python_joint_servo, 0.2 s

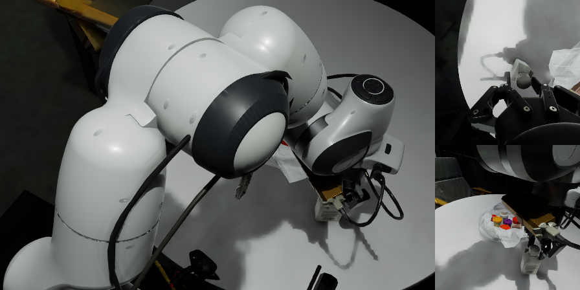R joints -4 23 -16 -131 10 154 10, 496 -194 107, 0 -2 -100, 62 79 -1, 52. Camera -90 -233 1101, 48 27 -83, 48 -87 0
arm.servo_j([-0.071, 0.394, -0.278, -2.280, 0.171, 2.687, 0.173])
arm.gripper.move(0.052)

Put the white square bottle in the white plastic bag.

arm.servo_j([-0.074, 0.390, -0.270, -2.277, 0.186, 2.667, 0.180])
arm.gripper.move(0.011)
